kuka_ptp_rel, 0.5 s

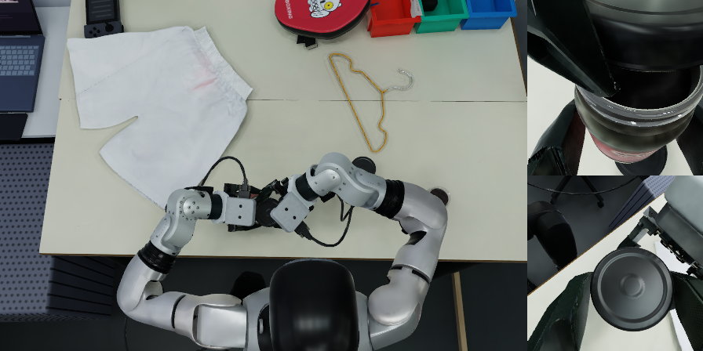R joints -72 -40 48 -18 25 23 72, 203 59 204, -25 66 -71, 64 67 39, 55. L joints -19 60 -11 -31 -19 20 -72, 229 77 146, 11 -78 -61, -94 11 -32, 58. Camera -17 58 1109, 31 1 -95, -1 -100 -1

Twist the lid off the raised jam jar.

R: PTP_REL {A1 1.30, A2 -3.65, A3 -2.20, A4 -2.71, A5 3.45, A6 1.36, A7 0.64}
R: GRIP(14.4)
L: PTP_REL {A1 -2.73, A2 -0.89, A3 -0.46, A4 6.96, A5 -1.05, A6 -1.88, A7 -1.91}
L: GRIP(16.9)
